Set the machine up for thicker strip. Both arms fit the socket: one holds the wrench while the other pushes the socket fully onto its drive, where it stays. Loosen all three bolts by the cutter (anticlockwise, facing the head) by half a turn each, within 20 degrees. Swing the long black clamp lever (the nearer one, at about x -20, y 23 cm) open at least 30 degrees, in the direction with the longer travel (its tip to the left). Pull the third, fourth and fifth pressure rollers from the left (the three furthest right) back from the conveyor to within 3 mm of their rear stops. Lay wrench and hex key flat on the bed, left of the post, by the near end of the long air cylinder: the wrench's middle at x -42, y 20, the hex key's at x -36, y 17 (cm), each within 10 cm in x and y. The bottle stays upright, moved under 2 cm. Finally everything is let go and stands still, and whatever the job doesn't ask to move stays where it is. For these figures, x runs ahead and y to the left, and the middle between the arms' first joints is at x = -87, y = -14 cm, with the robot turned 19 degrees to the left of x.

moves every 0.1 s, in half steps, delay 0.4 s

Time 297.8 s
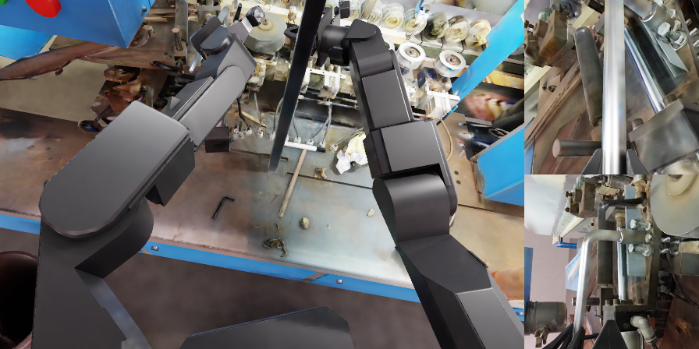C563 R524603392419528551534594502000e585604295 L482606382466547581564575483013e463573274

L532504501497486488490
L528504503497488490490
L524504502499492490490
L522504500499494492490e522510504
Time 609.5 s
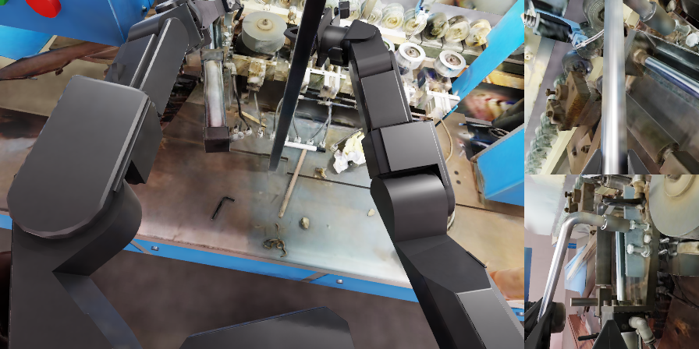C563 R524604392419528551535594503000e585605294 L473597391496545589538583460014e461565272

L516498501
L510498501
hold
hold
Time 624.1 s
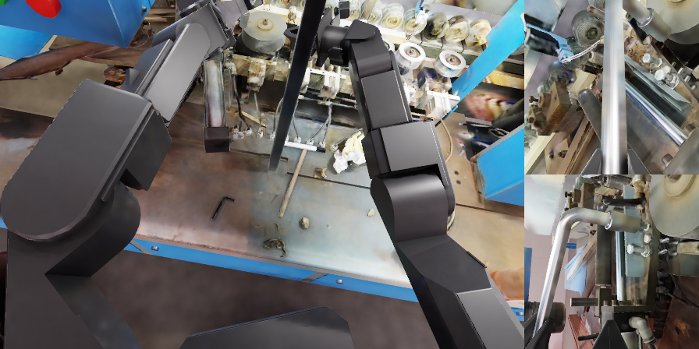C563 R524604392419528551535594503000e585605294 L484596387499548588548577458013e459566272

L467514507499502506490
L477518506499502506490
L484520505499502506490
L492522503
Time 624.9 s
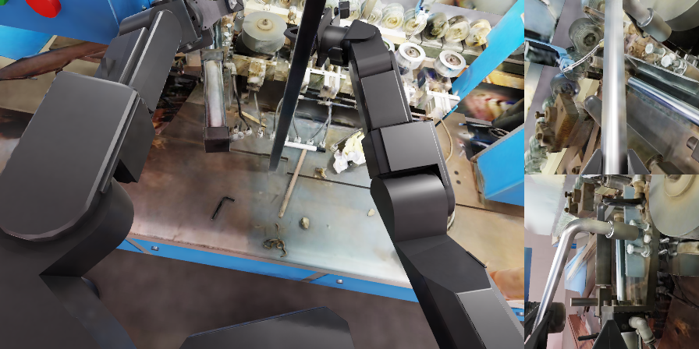C563 R524604392419528551535594503000e585605294 L477596389509548587536580452013e460564272

L488518501
L490514499
L490512499
L490514499
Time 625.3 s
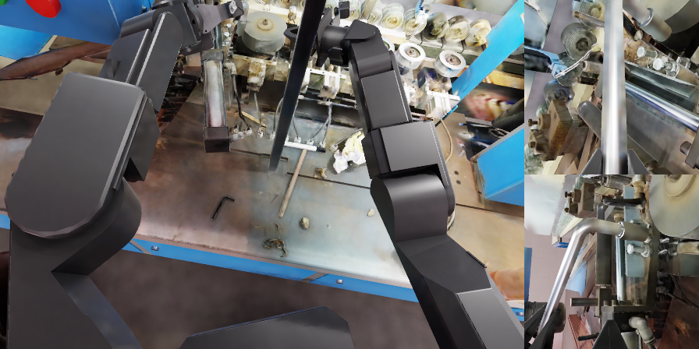C563 R524604392419528551535594503000e585605294 L478599389511549586534580450013e462564272

L492512499
L494508499
L496504500
hold
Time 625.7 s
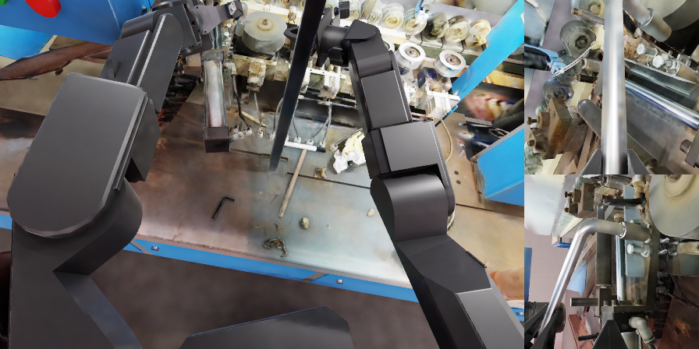C563 R524604392419528551535594503000e585605294 L478599389511549586534580450013e462565272

hold
hold
L492504499502500502490
L488506501
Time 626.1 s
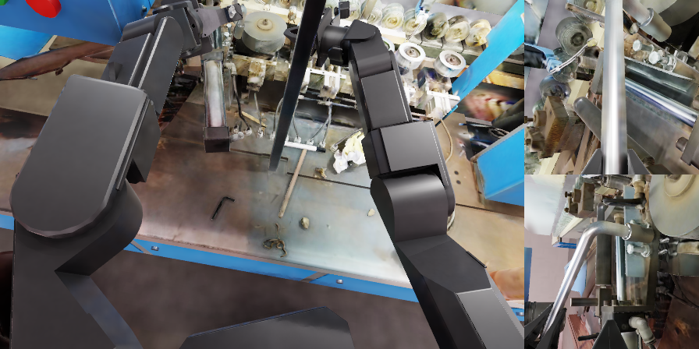C563 R524604392419528551535594503000e585605294 L477601389510550586533580450013e462565273

L486508499500502500490
L486508499500502502490
L484508501
L480506500
L478506502
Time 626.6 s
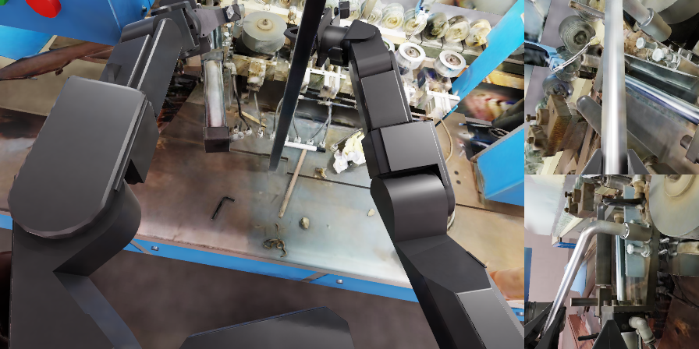C563 R524604392419528551535594503000e585605294 L476601389510549587533581451013e461566273

L476506502
L476504502
L482502500
L482502500
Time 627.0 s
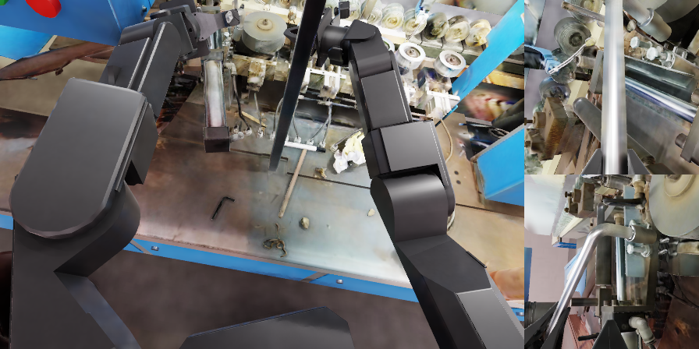C563 R524604392419528551535594503000e585605294 L476602389512549586531581450013e461566273

L480502502
L476504502
L472502501
L470502501
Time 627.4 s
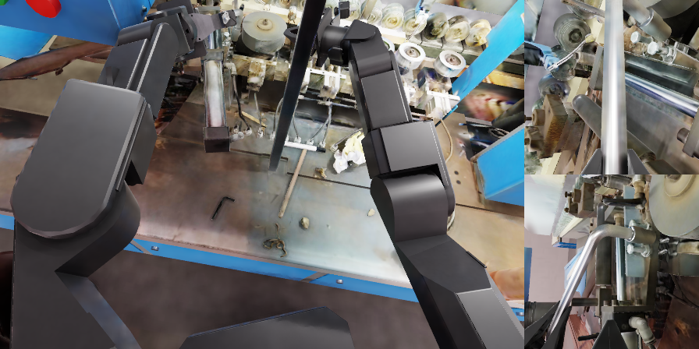C563 R524604392419528551535594503000e585605294 L475603390512549587531581450013e461566273

L468502501
L466502501
L462502503
L460504502
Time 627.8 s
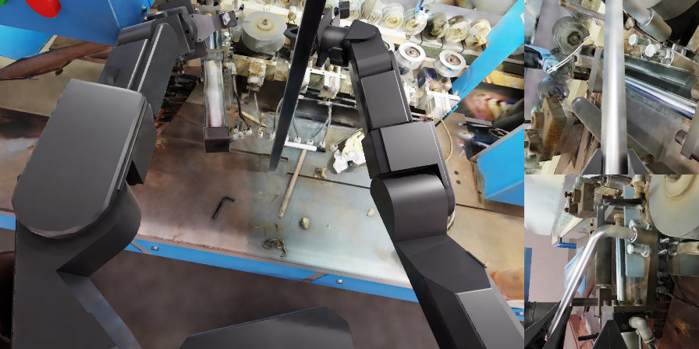C563 R524604392419528551535594503000e585605294 L475603390513549586530581450013e461566273

L457502504500492500490
L459502504500492498490
L458502502500492498490
L458500500500492500490
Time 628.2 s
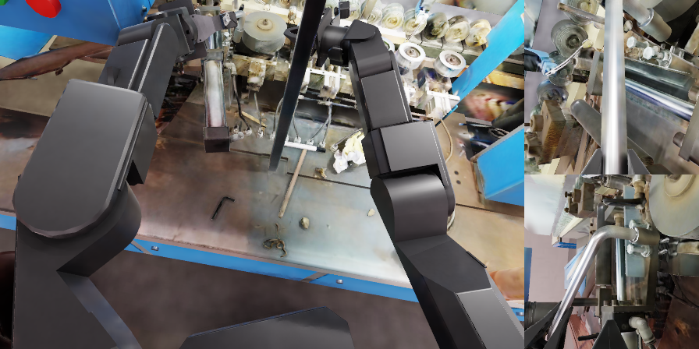C563 R524604392419528551535594503000e585605294 L476603390514549586530581449013e462566273

L458502500500492500490
L460500500500494498490
L460500500500494498490
L458502500500492500490
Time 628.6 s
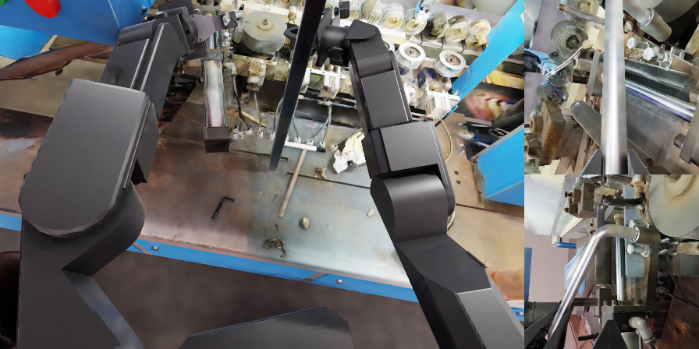C563 R524604392419528551535594503000e585605294 L476603390514549586530581449013e463567273

L458500500500492500490
L460500500500492500490
L460500500500492500490
L462500501500494500490
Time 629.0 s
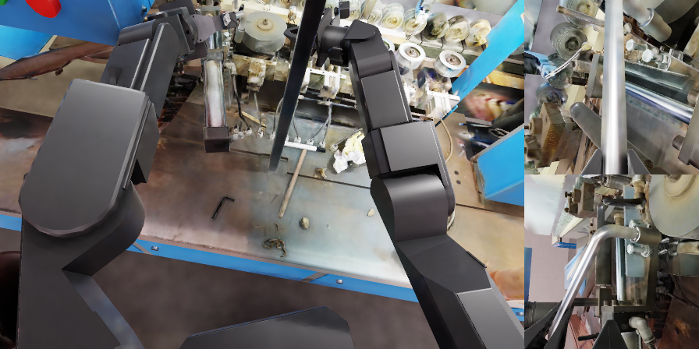C563 R524604392419528551535594503000e585605294 L476603390515549586530581449013e463567273

L464500501500494498490
L460500500500492500490
L460500500500492500490
L462500501502492500490
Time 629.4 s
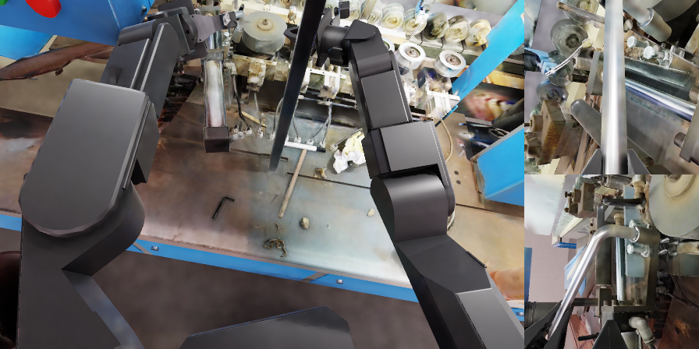C563 R524604392419528551535594503000e585605294 L476603390514549586530581449013e463567273

L462500501502492500490
L466502499
L468502497
L468502497
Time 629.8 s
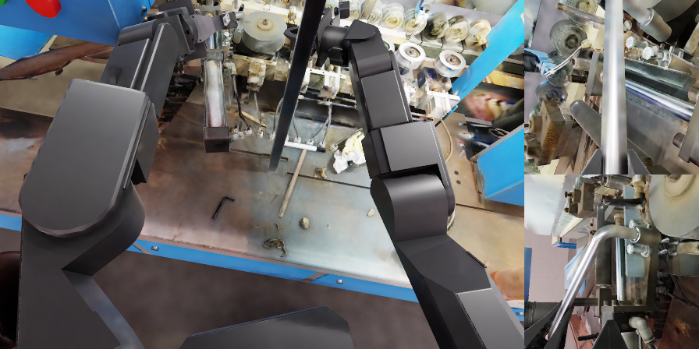C563 R524604392419528551535594503000e585605294 L476603390513549586530581450013e463567273

L474500496
L478498494498494498490
L487498493
L495496491498496496490
L501494492
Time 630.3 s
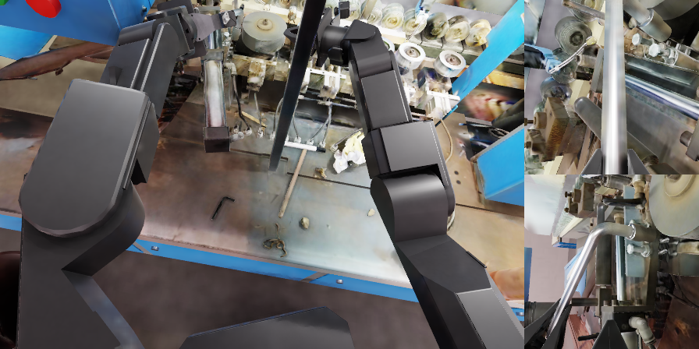C563 R524604392419528551535594503000e585605294 L475603390512548587530582451013e462567273

L511494493
L517492493500500496490
L523488492
L527490494
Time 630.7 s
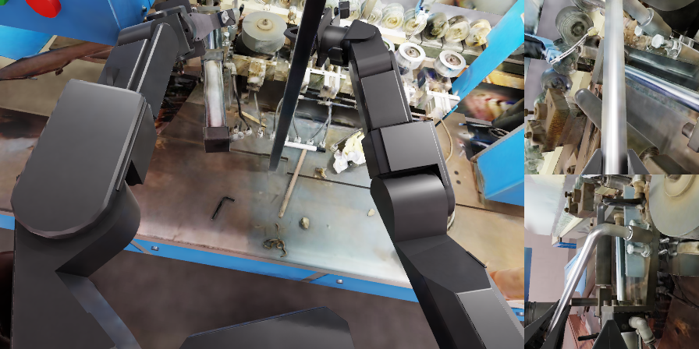C563 R524604392419528551535594503000e585605294 L473603390508549587532581451013e461566273

L533490495500504496490
L539488493500502496490
L541488494
L543488496502508500490
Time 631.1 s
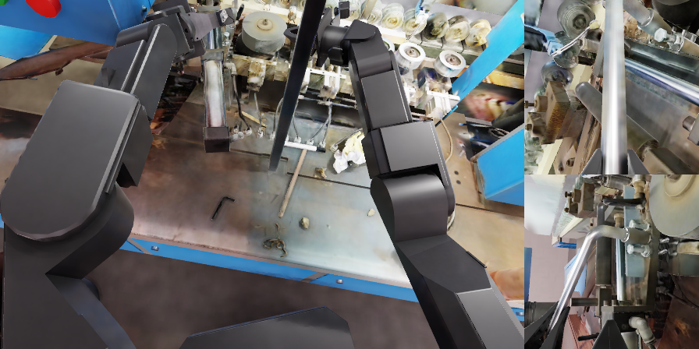C563 R524604392419528551535594503000e585605294 L472602389506549587534581452013e459566272

L543488496502508500490
L545488496502508500490
L545488496502508500490
L544488498500508500490
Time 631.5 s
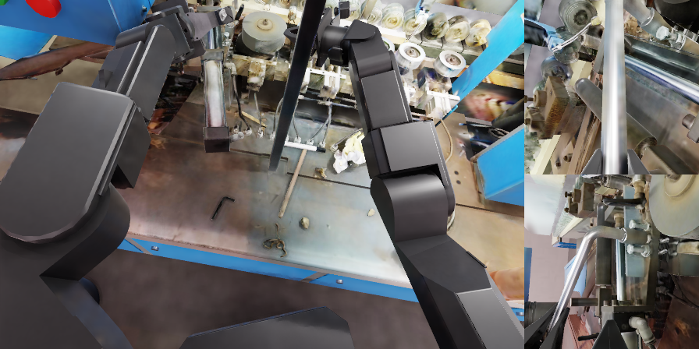C563 R524604392419528551535594503000e585605294 L472602389505549587536580453013e457567272

L544488498500508500490
L544486498502508500490
L544486498502508500490
L544488498500508500490
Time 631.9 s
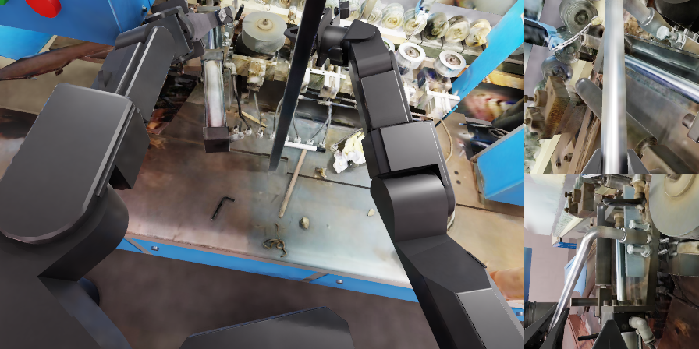C563 R524604392419528551535594503000e585605294 L472602389505549587536580453013e457567271

L544488498500508500490
L544488500500508500490
L544486498500508500490
L542486500502506500490
L542486500502508502490
L544486498500508500490
L544486498500508500490
L544486498500508500490
L544486500502508500490
L544486500502508502490
L544488498500508500490
L544486498500508500490
L544486498500508500490
L544486500502508500490
L542486500502508500490
L544488498500508500490
L546488500500506500490
L550490500500508500490
L550488500502508502490
L550490500500508500490
L550490500500508500490
L550488500500508500490
L550488500500508500490
L550488500502508500490
L550488500502508500490
L550490500500508500490
L550490500500508500490
L550488500500508500490
L550490500500508500490
L550488500502508500490
L550488500502508502490
L550490500500508500490
L500500500500500500490
hold
L502500498
L504500496
L505500494
L509500495
L515502493
L517502493
L521502494
L522502496
L524502496
L526500496
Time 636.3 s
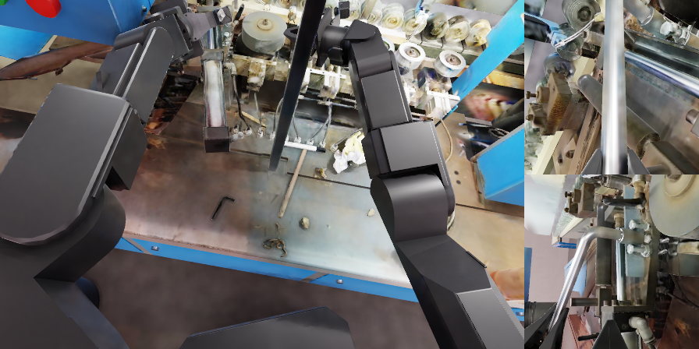C563 R524604392419528551535594503000e585605294 L471602388504548588537581454013e456567271

L528500497
L531502495
L535502495
L541502496498506500490
L547500496498508500490
L551500496500508500490
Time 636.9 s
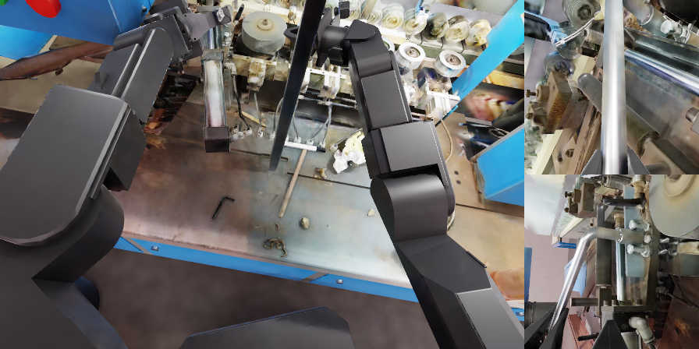C563 R524604392419528551535594503000e585605294 L470602388503548588537581454013e456567271

L554500497500510500490
L558500497500510500490
L562500498498510500490
L566500498498512500490
L566500498500512502490
L566500498500510502490
L566500498498510500490
L566500498498512500490
L566500498500512500490
L566498498500510500490
L566500498498512500490
L566500498498512500490
L560498497500510500490
L556498497500510500490
L548498498500510500490
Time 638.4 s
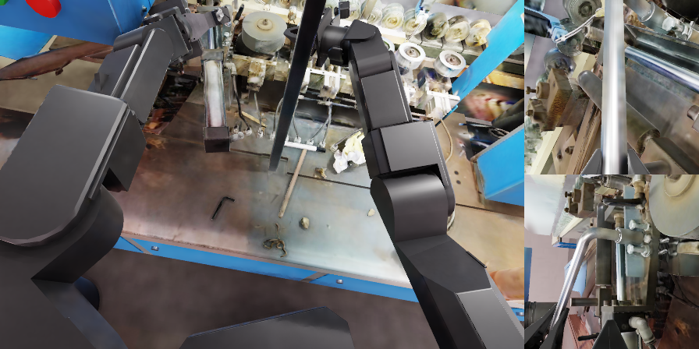C563 R524604392419528551535594503000e585605294 L470602388502548588538581455013e455567271

L536496499500508500490
L516494499
L496494500
L490494501
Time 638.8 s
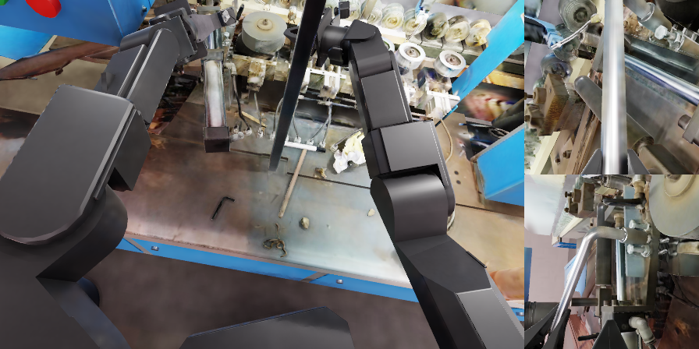C563 R524604392419528551535594503000e585605294 L474603388504549587537580453013e457567271

L492494501
L492494501
L492494501
L494494501
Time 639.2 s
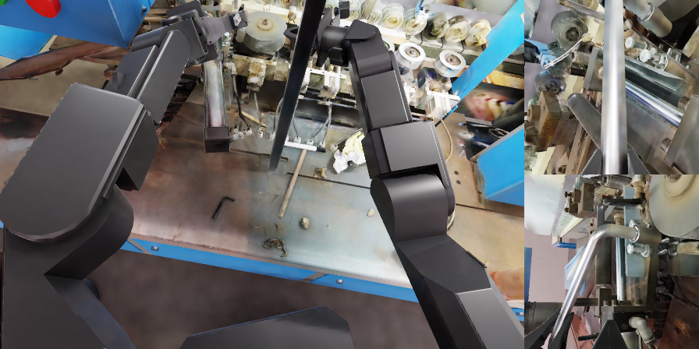C563 R524604392419528551535594503000e585605294 L479603388506549587535580452013e458567272

L494496501
L494498499
L494500499
L494500499
L496500500
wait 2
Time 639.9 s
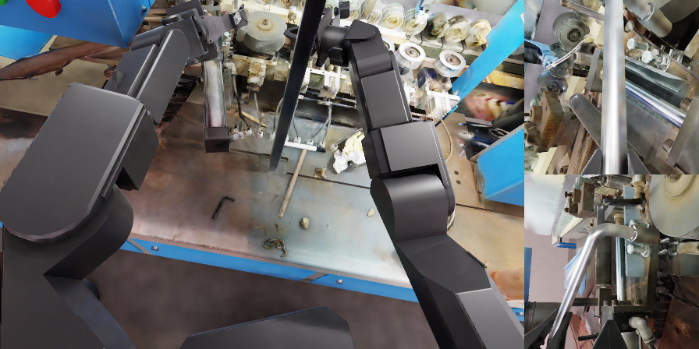C563 R524604392419528551535594503000e585605294 L478603388506549587535580452013e458567272

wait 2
L498486496500494498490
L499474490500490496490
L505462486501490494490
L513460485501492494490
L520474484501492492490
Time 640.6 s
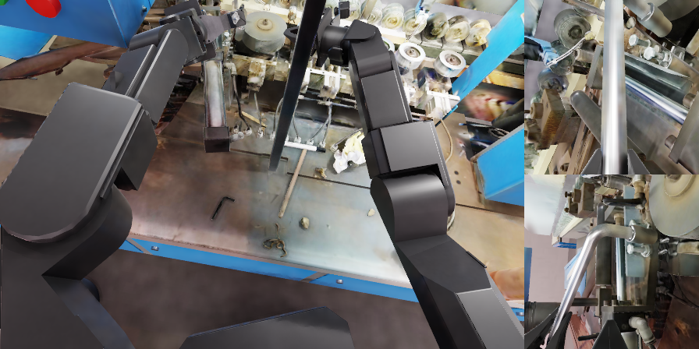C563 R524604392419528551535594503000e585605294 L477603388505549587536580452013e457567272

L514490481501490492490
L508504481501490492490
L508514481501490492490
L514522483499494494490
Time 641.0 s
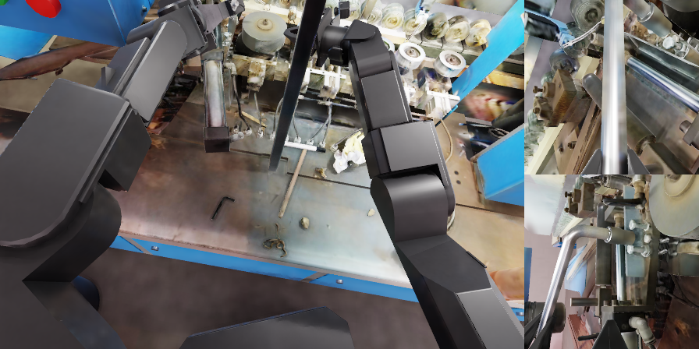C563 R524604392419528551535594503000e585605294 L476596386497549587543579457013e454565270

L518524484497496494490
L516518483499494494490
L510514483501492494490
L509516489
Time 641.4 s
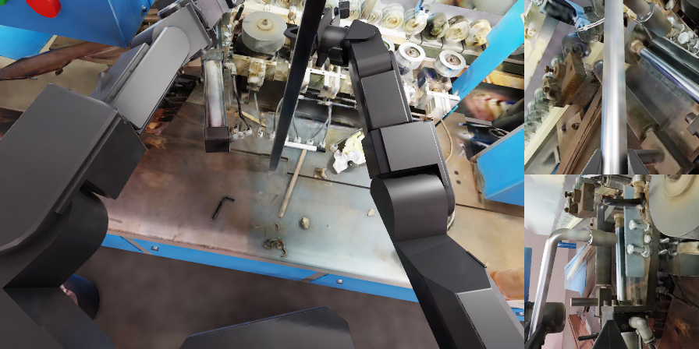C563 R524604392419528551535594503000e585605294 L474594383490547587550578463013e450566269

L513518493
L514514497
L514512497
L510510499
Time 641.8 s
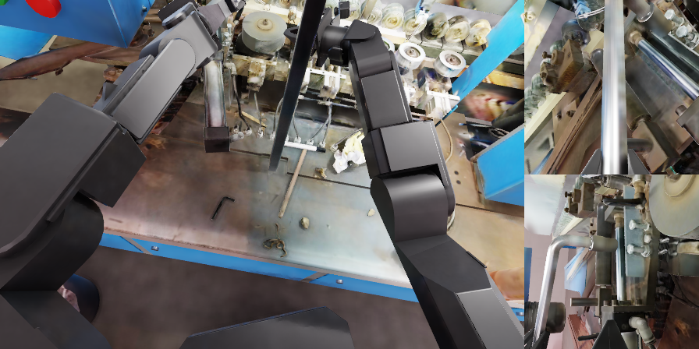C563 R524604392419528551535594503000e585605294 L474595380485547587555577468013e448568268

L510512499
L510510499
L510506499
L508502499
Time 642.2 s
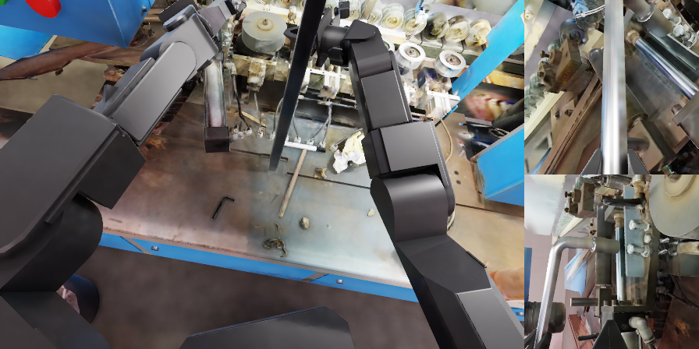C563 R524604392419528551535594503000e585605294 L475596380485548587555577467013e448568268

L506498499
L504500500
hold
hold
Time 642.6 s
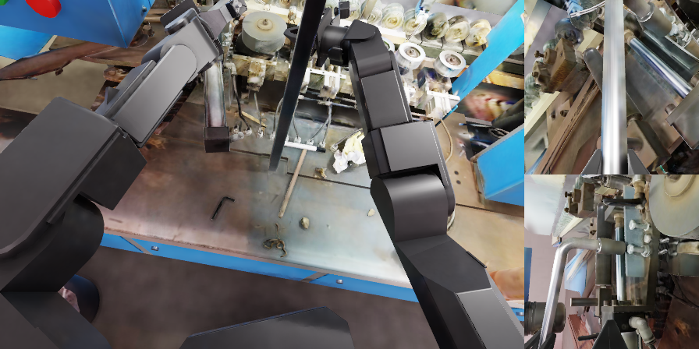C563 R524604392419528551535594503000e585605294 L475597380486548586555576466013e448569268

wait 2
L504500500500500504490
L508502501499500508490
L514502501499502512490
L520500502499502514490
L518498502501502512490
L508498503501500510490
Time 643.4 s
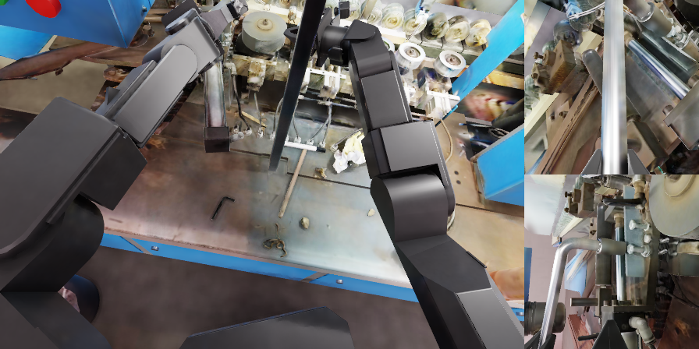C563 R524604392419528551535594503000e585605294 L476597379486549586555576466013e448569268

L500500502501500508490
L498500502501500506490
L496502502
L494504501
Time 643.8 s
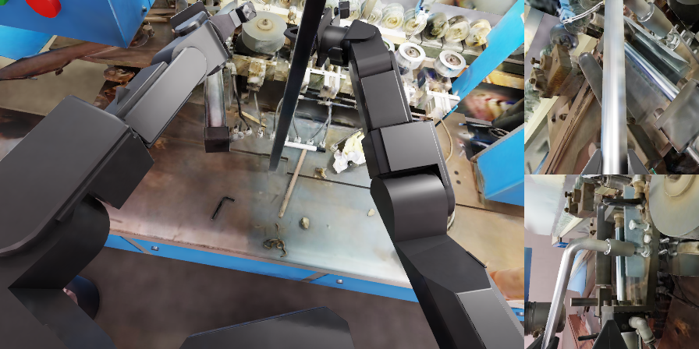C563 R524604392419528551535594503000e585605294 L479598379485549586551578465013e450568269

L490506501
L488508501
L488510501
L484512501
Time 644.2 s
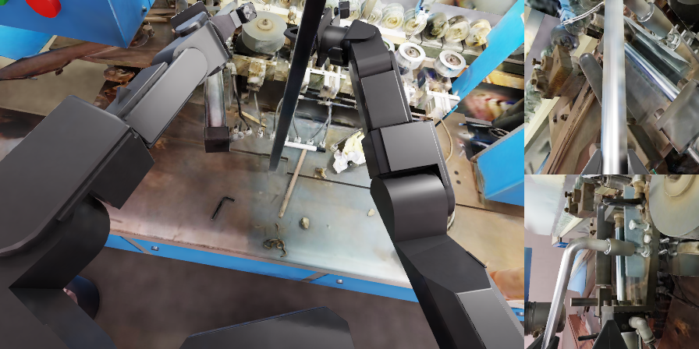C563 R524604392419528551535594503000e585605294 L479598379485548586551579465013e450568269

L482514500
L478514500499498506490
L476514500499496506490
L474516500498496504490
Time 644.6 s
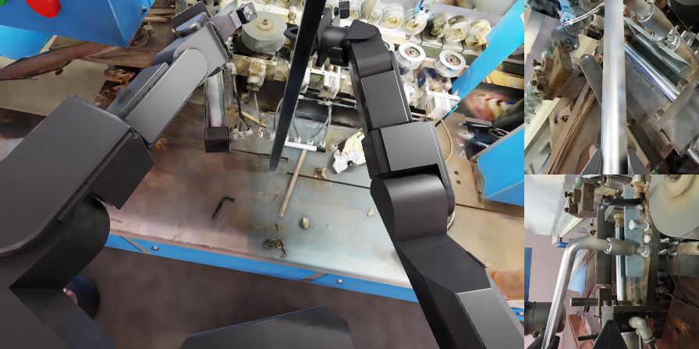C563 R524604392419528551535594503000e585605294 L479599380485548586550579465013e450569269

L474516500
L474518500
L476518500497498506490
L476518500497496506490
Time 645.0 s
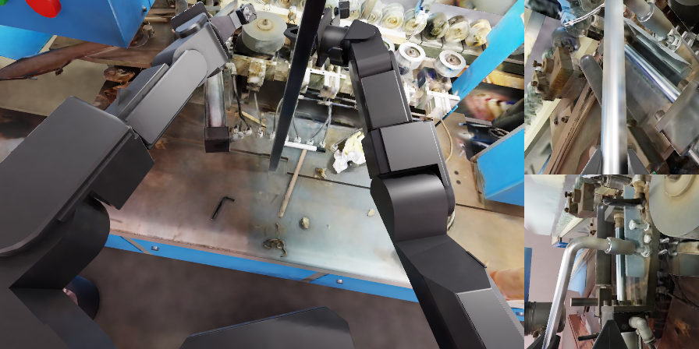C563 R524604392419528551535594503000e585605294 L479599380485548587550579465013e450569269

L478516500498496504490
L478516500
L478516500498496504490
L478512500
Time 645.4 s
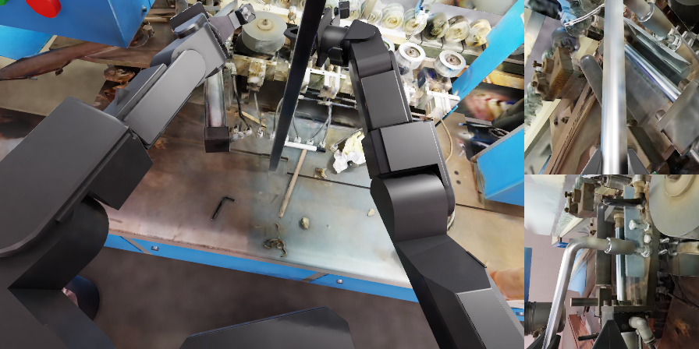C563 R524604392419528551535594503000e585605294 L478599380486547587550579465013e449569269

L482510500
L488508499
L490506499
L490504499
L492504499
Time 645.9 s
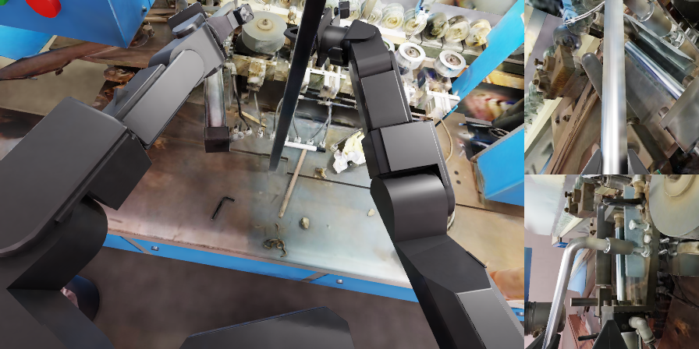C563 R524604392419528551535594503000e585605294 L477599380485547587550580465013e449569269

L494502499
L496502500
hold
hold
